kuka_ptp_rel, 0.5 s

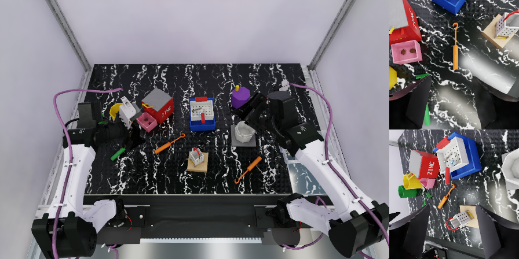R joints 22 61 58 -29 -3 55, 290 -143 244, 75 36 -55, -15 -72 -68, 60. L joints 4 59 55 -48 44 41, 250 220 198, 49 -67 -56, -80 -59 0, 59. Camera -176 11 952, 51 1 -86, 0 -100 -1

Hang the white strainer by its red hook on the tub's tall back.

L: PTP_REL {A1 -0.08, A2 -0.09, A3 0.02, A4 0.02, A5 -0.14, A6 -0.06}
L: GRIP(60.3)
